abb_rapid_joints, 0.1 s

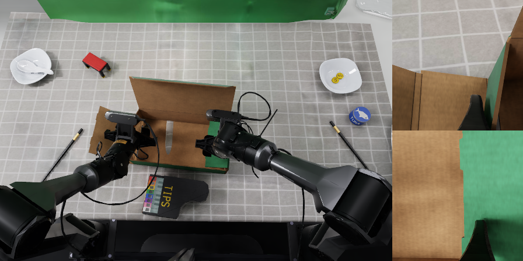R joints 52 98 -62 -11 51 65, 230 -51 66, 19 2 -98, -11 -99 -4, 51. L joints -32 86 -22 -45 -22 28, 305 191 43, 73 -11 -68, -15 -99 0, 43. Camera 2 2 856, 34 2 -94, 2 -100 -2
T_ROB_R: MoveAbsJ [51.7,97.5,-62.3,-10.9,51.0,64.9], vmax, fine, tool0;
T_ROB_R: g_MoveTo 50.7;
T_ROB_L: MoveAbsJ [-31.8,85.8,-21.6,-45.1,-22.4,27.7], vmax, fine, tool0;
T_ROB_L: g_MoveTo 43.2;

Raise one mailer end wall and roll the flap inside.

T_ROB_R: MoveAbsJ [52.5,100.3,-62.0,-13.1,51.3,67.5], vmax, fine, tool0;
T_ROB_R: g_MoveTo 50.6;
T_ROB_L: MoveAbsJ [-24.3,76.7,-24.4,-44.5,-10.1,31.3], vmax, fine, tool0;
T_ROB_L: g_MoveTo 43.7;
